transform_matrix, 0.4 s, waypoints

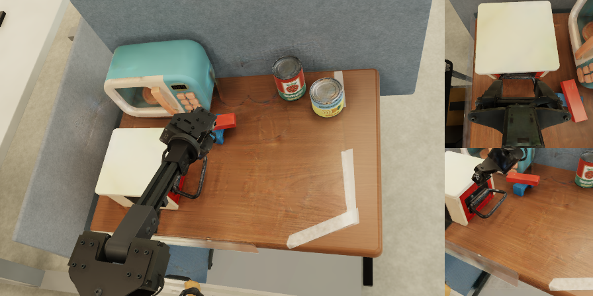R 288 91 119, 0 60 -80, 100 0 0, 47. Camera 10 -250 744, 41 35 -85, 19 -94 -29
matrix: 0.005 1.000 -0.001 0.288 0.801 -0.004 0.598 0.091 0.598 -0.004 -0.801 0.119; gripper: 0.047

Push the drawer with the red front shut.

matrix: 0.006 1.000 0.020 0.290 0.817 -0.016 0.577 0.082 0.577 0.013 -0.817 0.126; gripper: 0.048
